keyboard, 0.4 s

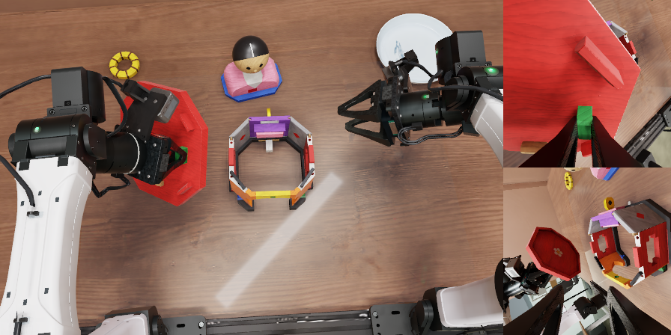R 149 640 308, -86 49 11, 46 85 -25, 40. L -130 635 241, 55 79 27, 80 -41 -43, 12. Camera 850, -2 94 33, 100 2 0

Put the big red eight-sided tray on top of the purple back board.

R> x1 L> d44 r26 w1 i6 e3 l9 x12
